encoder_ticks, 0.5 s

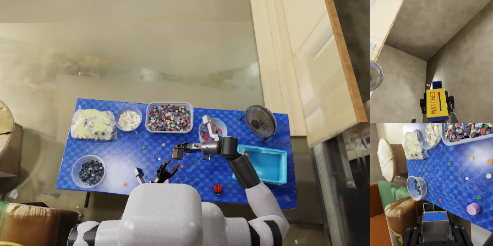R joints 3 28 -21 -105 123 53 -48, 344 -16 304, 14 76 -64, -11 -63 -77, 42. L joints 21 11 23 -67 -92 36 -63, 280 21 273, 71 -62 34, 7 55 84, 62. Camera 58 -22 1419, 34 -2 -94, -2 -100 1
2077,2372,1810,854,3450,2652,1498,42,2291,2175,2312,1284,996,2457,1330,62

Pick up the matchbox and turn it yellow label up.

2077,2372,1810,854,3450,2652,1498,0,2302,2164,2315,1283,953,2503,1331,62
